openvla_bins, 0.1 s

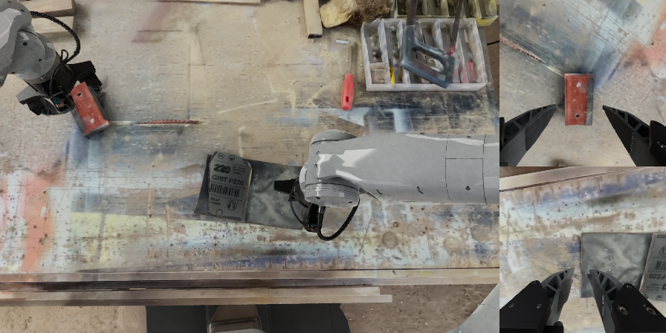R 119 62 816, -2 25 97, -99 -15 2, 28. L -369 -139 834, -2 25 97, -87 47 -14, 78. Camera 839, 2 -25 -97

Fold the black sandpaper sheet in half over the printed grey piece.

128 129 131 128 128 128 92 128 128 128 128 128 128 254
